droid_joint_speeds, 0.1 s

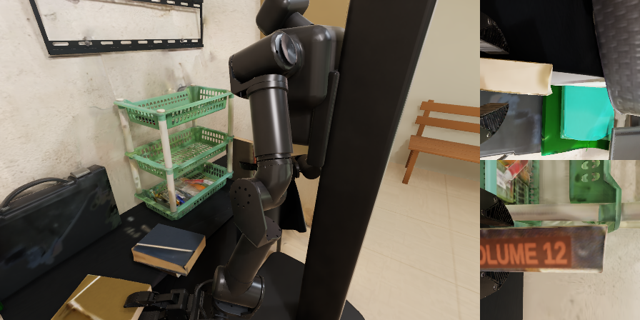R joints 25 -21 36 -83 -2 -37 -40, 305 -154 124, 99 -2 -14, -2 -100 3, 40. L joints 18 22 1 -37 137 8 -62, 179 579 19, 82 57 -8, 5 7 100, 62. Camera -294 745 680, 51 -73 -45, -82 -57 0

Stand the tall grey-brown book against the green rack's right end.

[-0.02, 0.00, 0.00, 0.06, 0.01, -0.07, 0.00, 0.47, 0.00, 0.00, 0.00, 0.00, 0.00, 0.00, 0.01, 0.82]
